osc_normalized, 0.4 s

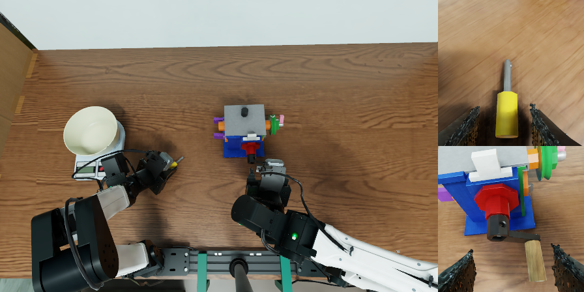R 227 -54 145, 83 4 -55, 0 -100 -8, 54. L 279 227 20, 54 -53 -65, -69 -72 1, 31. Camera 68 33 799, 34 4 -94, 0 -100 -4

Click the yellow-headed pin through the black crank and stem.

[-0.094, -0.084, -0.255, 0.244, -0.021, -0.004, -0.16, 0.001, -0.006, -0.002, 0.009, 0.000, 0.000, 0.35]
